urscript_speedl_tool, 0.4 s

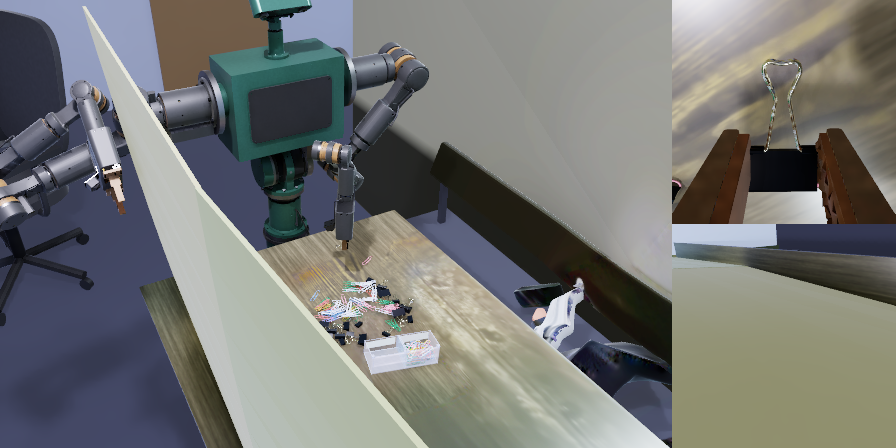R -468 728 1147, 38 64 -67, -28 77 58, 72. L 24 1031 1413, -1 100 0, 6 0 100, 18. Camera 1108, 0 56 83, 100 0 0

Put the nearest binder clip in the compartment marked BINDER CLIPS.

speedl(in_tool([0.000, 0.000, 0.000, 0.00, 0.00, 0.00]), a=5) # right
rq_move(3) # right
speedl(in_tool([0.000, -0.008, -0.007, 0.00, 0.00, -0.01]), a=5) # left
rq_move(205) # left
